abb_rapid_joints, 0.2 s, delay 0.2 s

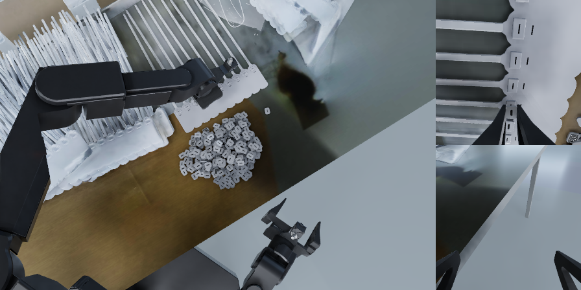R joints 5 4 -2 -106 -5 0 33, 439 -232 32, 93 0 -37, -1 -100 -1, 99. L joints 73 -22 -98 62 91 22 -66, 560 148 20, 5 -2 -100, -33 -94 0, 11. Camera 287 -83 1191, 15 10 -98, 57 -82 0
T_ROB_R: MoveAbsJ [4.8,4.4,-2.2,-106.0,-5.1,0.1,33.2], vmax, fine, tool0;
T_ROB_R: g_MoveTo 99.0;
T_ROB_L: MoveAbsJ [73.3,-21.7,-97.8,62.2,90.6,21.7,-65.9], vmax, fine, tool0;
T_ROB_L: g_MoveTo 10.8;

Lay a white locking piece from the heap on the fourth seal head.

T_ROB_L: MoveAbsJ [73.0,-21.4,-97.8,61.5,90.5,21.3,-65.5], vmax, fine, tool0;
T_ROB_L: g_MoveTo 6.8;
